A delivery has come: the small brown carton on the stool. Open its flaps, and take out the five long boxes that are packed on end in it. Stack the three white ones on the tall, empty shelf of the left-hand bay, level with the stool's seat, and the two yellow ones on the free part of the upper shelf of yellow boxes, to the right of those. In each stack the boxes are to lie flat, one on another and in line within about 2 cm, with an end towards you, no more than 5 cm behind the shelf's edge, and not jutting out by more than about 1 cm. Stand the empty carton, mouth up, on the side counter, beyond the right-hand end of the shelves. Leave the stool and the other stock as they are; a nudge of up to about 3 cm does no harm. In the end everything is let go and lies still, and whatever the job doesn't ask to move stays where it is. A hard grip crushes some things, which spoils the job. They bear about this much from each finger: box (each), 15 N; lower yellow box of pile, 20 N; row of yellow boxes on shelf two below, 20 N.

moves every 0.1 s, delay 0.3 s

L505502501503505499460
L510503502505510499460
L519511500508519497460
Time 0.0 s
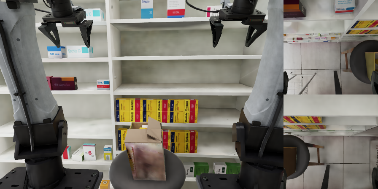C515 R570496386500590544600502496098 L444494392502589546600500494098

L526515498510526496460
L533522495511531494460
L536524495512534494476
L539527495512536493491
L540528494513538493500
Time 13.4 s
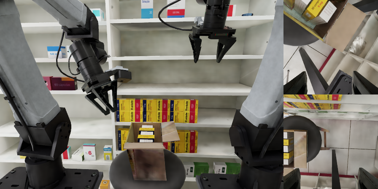C515 R548510380498597524600502499067 L478539357541589482556459428054

R431544483480509502500 L461485521501467522500
R428542485481508504500 L461486521500468522500
R435549485482507503500 L460486521500468522500
R442554485484505502500 L459487521499467522500
R464556490490504501500 L462487520501470521500
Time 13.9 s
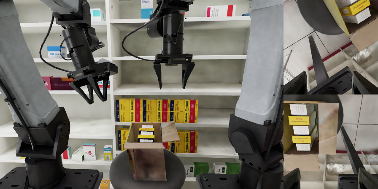C515 R520529373500600495600500497067 L468533364527596495585474454054

R482559494494503500500 L466487519503473520500
R496544496497503500500 L473490515503480515500
R498529499 L479493512503485511500
R498514501 L484496509502490508500
R499508500 L486497508502494507500
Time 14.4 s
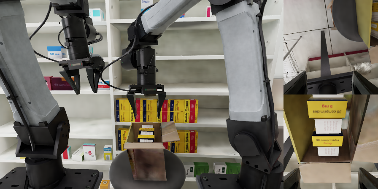C515 R504550368500598479600499495067 L459528370510600501598491485054

R501505498 L487497509502496507500
R502504496497501499500 L488497509502497506500
R503504495496501498500 L488497509502497506500
R504504495496501498500 L490497507502498505500
R504504495496501498500 L493498505501499504500
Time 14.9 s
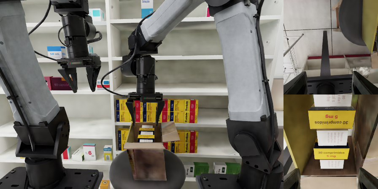C515 R503555369498598482600501495067 L457527371506600502600494494054

R504502495497501498500 L496499503
R504501496 L498500502
R503500497
R502500498
hold
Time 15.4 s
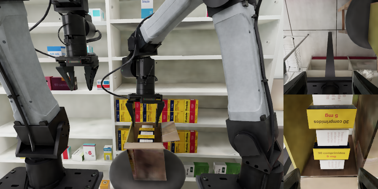C515 R503556368498598480600501494067 L454527372501600503600499496054

hold
hold
hold
R497508503502500501500
R494516506503499503500
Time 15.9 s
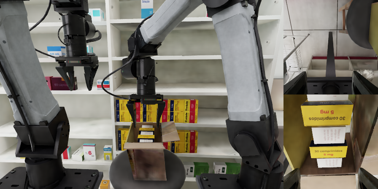C515 R504556367499598478600499493067 L454527372500600503600500496054

R494527506503499503495
R493534507503499503495
R495531505502499502495
R496526503502499501495
R496515504502499502495
R495507505503499502500
R495502505503499502500
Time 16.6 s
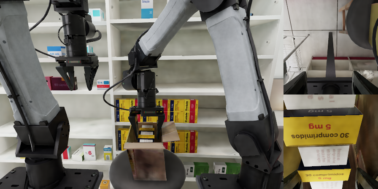C515 R504566366501597476600498493060 L454527373500600503600500496054

R495501505503499502500
R496501504
R496501504
R497501503
R498501501
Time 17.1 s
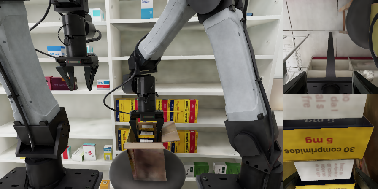C515 R504569367500597477600498493057 L454527373500600503600500496054

hold
hold
hold
hold
R500499500500500500495
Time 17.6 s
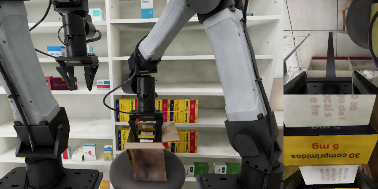C515 R503569367499598478600500493057 L454527373500600503600500496054

R500499500500500500495
R500499500500500500495
R500499500500500500495
R500499500500500500495
hold
hold
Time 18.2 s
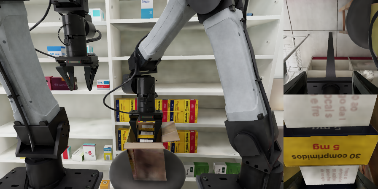C515 R503569368499598478600500493051 L454527373500600503600500496054

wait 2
R501486499
R502473498
R504454496499500499500
R504440495499500499500
R505431494498500498500
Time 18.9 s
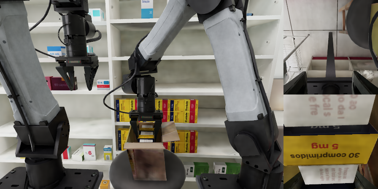C515 R504569367500597478600499493049 L454527373500600503600500496054

R508431490496500497500
R508434491496500497500
R507438492496500497500
R504454495498500499500
R502469498500500500500
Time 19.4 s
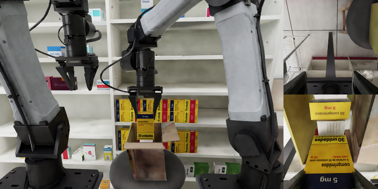C515 R503548368499598479600500493049 L454527373500600503600500496054

R504485496
R503490497
R502492499
R501492500
R500493500
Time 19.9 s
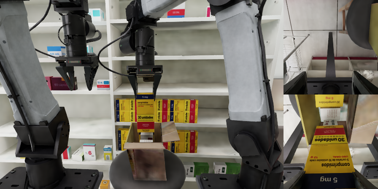C515 R503535368500597478600499493049 L454527373500600503600500496054

R500493501
R500493501
R500494501
R500496500
hold
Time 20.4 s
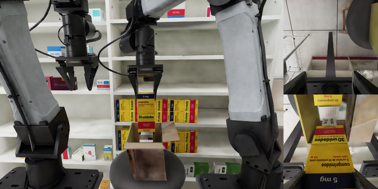C515 R503534368500597477600499493049 L454527373500600503600500496054

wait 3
R505495504504500498500
R510489507509500496500
R520480515518499497500
R528473521526498497500
R544480528533497498500 L508504497498497500500
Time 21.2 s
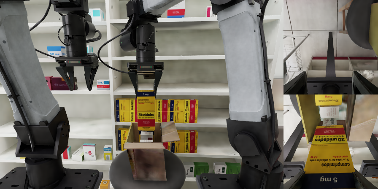C515 R504532368500598479600499494049 L454527373500600503600500496054

R558493534537495498500 L516508494497495500500
R567506538538496497500 L536513491495494499500
R566509542539495497500 L553516491494494498500
R560511544541493498500 L569515491493494497500
R556513545542491499500 L578514490493493497500
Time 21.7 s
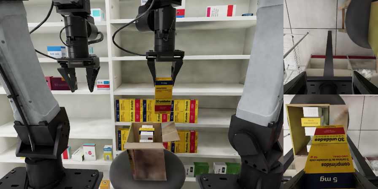C515 R520525372500599511600500495049 L457528371500600501600500497054

R555515544544489498500 L582515488492494497500
R554514545546488498500 L585515488492495496500
R554512544548488496500 L579521493495496496500
R554508543549487494500 L574528496496497496500
R550506538546488492500 L547541498498497498500
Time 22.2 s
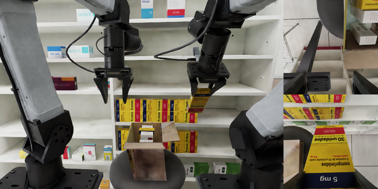C515 R550535378502586551600500495049 L484536365500599489600499493054

R547501534542489491500 L524551499499498499500
R539496530537490491500 L506541498499498500500
R535492526534492491500 L501527497498499501500
R527492520526494493500 L505511500
R520493515520496495500 L505504500
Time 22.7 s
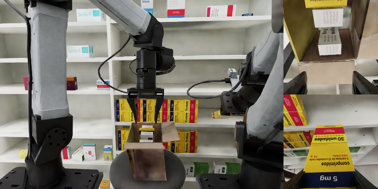C515 R575552383506562579600502490049 L503552362499598482600500493054

R511485514517496494500 L502503498
R504483511513495494500 L501502497
R500483508511495494500 L500502496
R499487505508496495500 L500502496
R499490504507497496500 L499502497
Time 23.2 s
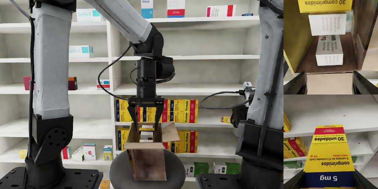C515 R585559386505550586599506491049 L503556363500598483600499493054

R498492503506498497500 L499502497
R499494502505498498500 L499501498
R500495502503499498500
R501496502
R501497501
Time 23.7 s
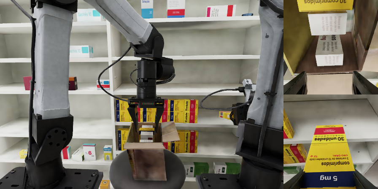C515 R585556387504545589600503494049 L503556362500598481600499494054

hold
hold
hold
hold
R506490512506500497500 L502507500501499499500
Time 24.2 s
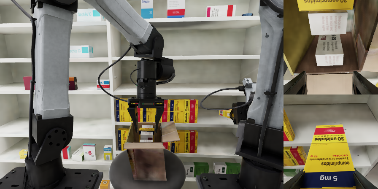C515 R585555388504542591600501495049 L503557362500598481600499494054

R513479524513500494500 L505514501502497498500
R520483535516501495500 L506525501502497498495
R525485543519501495500 L508531503503498497495
R529496550519501496500 L505529502502499498495
R531503553519502498500 L503524502501499499495
R532511555517502499500 L505513504502500498495
R532516554514503500500 L506506505503500498500
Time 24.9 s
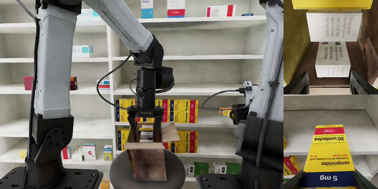C515 R589558396504536593600501495049 L502564360498598480600501497049

R530515549509502500500 L505502504503500497500
R527513543505502500500 L505501503502500498500
R519507530503502500500 L504500503
R512510518 L504500503
R504514507497502504500 L504499503
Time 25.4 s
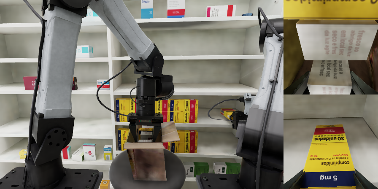C515 R601568416504523597600502495049 L502569360498598480600502497044

R502514503496502504500 L503499503
R501512502497502504500 L502499502
R501511501497502503500 L501499501
R501510502497502503500
R501510502497502503500
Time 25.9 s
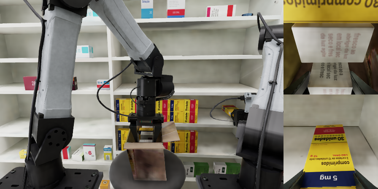C515 R605567422504519598600500496049 L503569360499598480600501497044

R501509501498502503500
R501507500498502502500
R501504500
hold
hold
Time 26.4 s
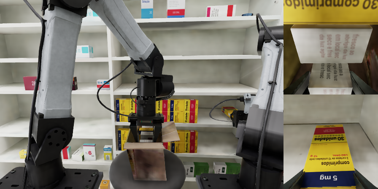C515 R605569423505521598600502494049 L503569361499598481600500497044

R500498500
R500498500
R500498500
R500498500
R500498500
R500498500
R500498500
R500498500
R500498500
R500498500
hold
R500498500
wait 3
R500499501502499499500 L500500500500500500495
R500499501503499498500 L500500500500500500495
R500504501502499499500 L500500500500500500495
R500511500500500500500 L500500500500500500495
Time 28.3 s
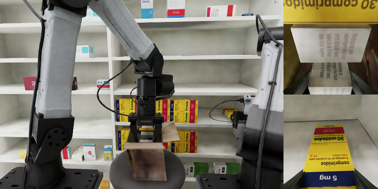C515 R605570423506522597600503493049 L503569361499598481600500497043

R500513499 L500500500500500500495
R499511499
R500507500499500501530 L499487501
R500506500500500501530 L497475501
R500506500500500500517 L494457499499501501500
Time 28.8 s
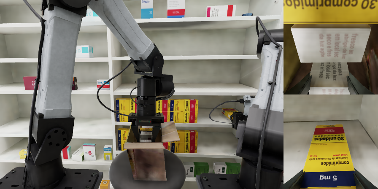C515 R605571423506521598600503494049 L503569361499598481600500497036

R500506499 L490447496497500503500
R497503490500499500500 L487441493495500506500
R495496482501497498500 L485440490493500507500
R492493467500496498500 L486442491494500507500
R494490457500496498500 L488445492495500506500
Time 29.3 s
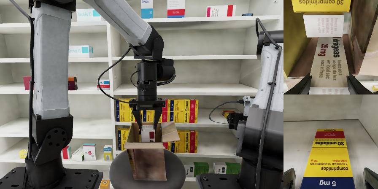C515 R605572423506521598600502494078 L505555362502599484600497497036

R494478448497496499500 L491461495496500504500
R492468444494496500500 L494477498497500502500
R493459449494496499500 L493492497497500503500
R495460455494497499500 L494498498498500503500
R497475469495498500500 L495500499
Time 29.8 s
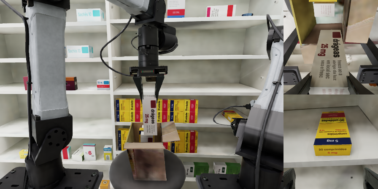C515 R603572407504527596600506495078 L506534363502599483600498497036

R497490478494499502500 L496500500
R494505487494499505500 L497500500
R493509491495499506500 L497500501
R493507494496499504500 L497501501
R494505495497499503500 L498501501
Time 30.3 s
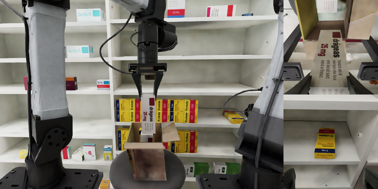C515 R606554394507527596600498493078 L505532362500598482600499497036

R495503495 L498501501
R495501496 L499501501
R496500497
R498500498
hold
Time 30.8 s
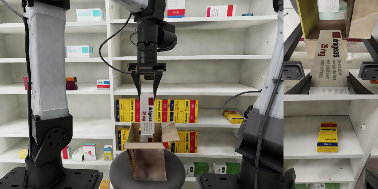C515 R604556393505531595600501494078 L504532362500598481600500497036

hold
hold
hold
hold
hold
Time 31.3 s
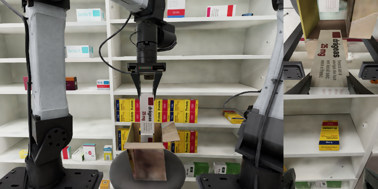C515 R604556392505532595600502494078 L504532362500598481600500497036

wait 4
R492508496493501503495 L497495502503500501500
R484517492486503506495 L494490503507500502500
R472516486478504508495 L486478510516501501500
R462517482472504508495 L479467516524503499500
R460508481469506507495 L459471526531505496500
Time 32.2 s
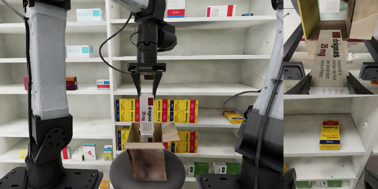C515 R603556392505533594600503494075 L504532362499598482600501497036

R462506480468507507500 L444483534534507495500
R459507475464510507500 L431498539534508496500
R459505472462512506500 L433504543535510497500
R453500470460512505500 L440505546537512496500
R452497468460513504500 L444505549540514495500
